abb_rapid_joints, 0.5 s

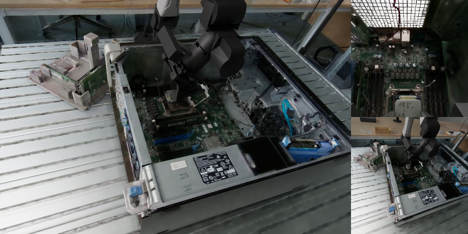R joints 35 105 76 -63 34 92, 297 138 69, 29 -48 -83, -83 -55 3, 42. Camera 746 186 497, -65 -6 -76, -25 96 15
MoveAbsJ [35.3,105.5,75.6,-63.0,34.1,92.3], vmax, fine, tool0;
g_MoveTo 42.4;

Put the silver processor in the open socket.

MoveAbsJ [35.9,105.8,75.1,-62.2,33.7,93.1], vmax, fine, tool0;
g_MoveTo 36.6;
